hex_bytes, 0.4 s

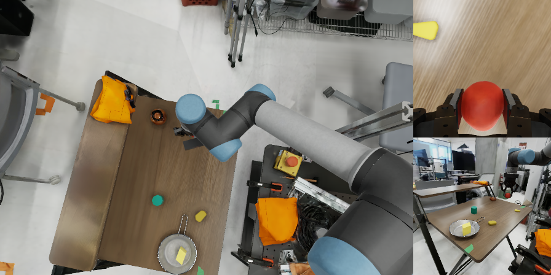R -43 928 188, 0 100 0, -96 0 -27, 36. Camera 1025, 0 98 18, 100 0 0

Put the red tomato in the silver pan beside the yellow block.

C46C0F82B8088054CBFFF
